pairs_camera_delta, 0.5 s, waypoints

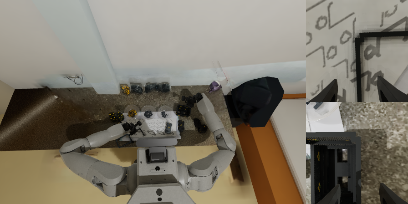R 323 23 1453, -42 31 85, 20 -89 42, 44. L -178 272 1431, 22 28 93, 54 76 -36, 45. Camera 1465, 0 -43 -90

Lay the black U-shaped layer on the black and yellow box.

R: position x=-2 y=+7 z=+13 rotation rx=+0.0 ry=-0.5 rz=+0.2 grip=-9 | L: position x=-4 y=+12 z=+9 rotation rx=-1.0 ry=+0.2 rz=+0.7 grip=-10
